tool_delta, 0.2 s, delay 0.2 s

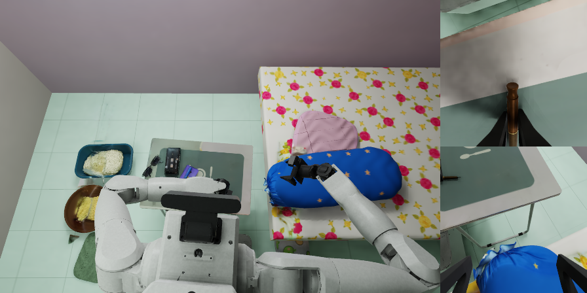R 329 1180 393, -65 70 30, 41 0 91, 80. L 20 1350 295, 1 100 0, -94 1 35, 10. Camera 1362, 1 92 40, 100 -1 0

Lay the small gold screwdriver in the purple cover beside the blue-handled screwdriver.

R500500500500500500499 L500501484500500500490
